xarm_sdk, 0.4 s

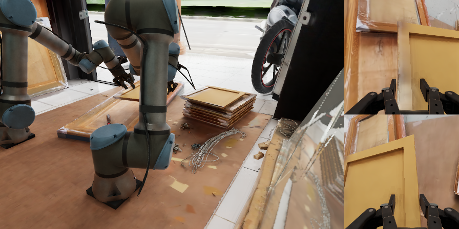R 637 -137 155, 36 38 -85, 18 -93 -33, 50. L 589 84 151, 46 -24 -86, 15 -93 34, 50. Camera -442 -845 575, 78 47 -41, 52 -85 0
right.set_servo_cartesian([636.9, -137.1, 155.0, -158.7, -23.7, 2.0])
right.set_gripper_position(489)
left.set_servo_cartesian([589.4, 84.0, 150.6, 158.5, -23.2, 17.8])
left.set_gripper_position(485)

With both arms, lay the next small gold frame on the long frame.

right.set_servo_cartesian([627.2, -110.3, 139.7, -158.1, -23.3, 3.3])
right.set_gripper_position(487)
left.set_servo_cartesian([578.1, 101.1, 139.1, 158.1, -23.2, 18.8])
left.set_gripper_position(481)
